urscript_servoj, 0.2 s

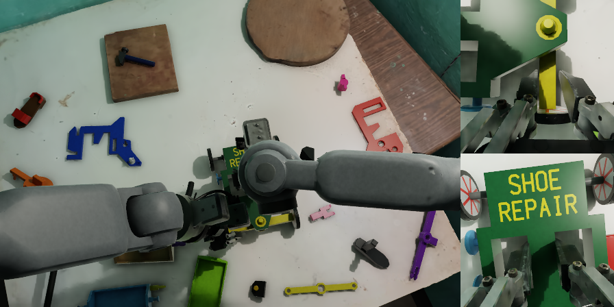R joints 21 81 -71 92 150 -15 73, 442 113 45, 25 7 -97, 26 -96 0, 26. L joints 124 40 -53 -121 -69 10 6, 334 127 33, 13 -48 -87, -97 -26 0, 23. Camera 183 140 922, 33 2 -94, 6 -100 0
servoj([0.3596, 1.4058, -1.2329, 1.6086, 2.6224, -0.2648, 1.2740]) # right
rq_move(180) # right
servoj([2.1689, 0.7053, -0.9220, -2.1166, -1.2088, 0.1740, 0.1098]) # left
rq_move(188) # left

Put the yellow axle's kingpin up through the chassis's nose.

servoj([0.3490, 1.4093, -1.2419, 1.6009, 2.6188, -0.2663, 1.2662]) # right
rq_move(255) # right
